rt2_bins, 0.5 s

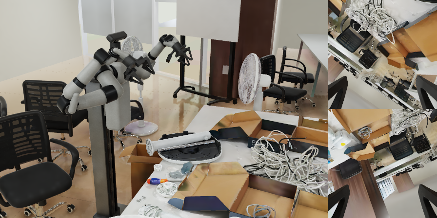R 273 -242 564, 79 1 -62, 28 89 37, 90. L 340 266 546, 72 -13 -69, -38 75 -54, 89. Camera 860 -1661 965, -31 89 -34, 94 33 0

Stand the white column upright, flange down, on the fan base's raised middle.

0 128 128 128 128 128 128 2 167 129 108 97 149 130 2
